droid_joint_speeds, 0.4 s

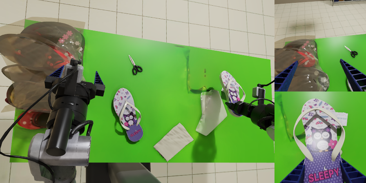R joints 2 -92 16 -112 -64 49 -44, 323 -468 161, 37 -11 -92, -24 -97 2, 70. L joints -8 10 8 -138 16 83 93, 441 228 274, 81 -12 -57, -15 -99 -1, 103. Camera 298 196 883, 12 -25 -96, -3 -97 25

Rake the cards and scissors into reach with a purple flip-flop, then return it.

[0.00, 0.83, 0.28, -0.59, 1.52, 0.46, 0.65, 0.71, 0.00, 0.00, 0.00, 0.00, 0.00, 0.00, 0.00, 0.00]
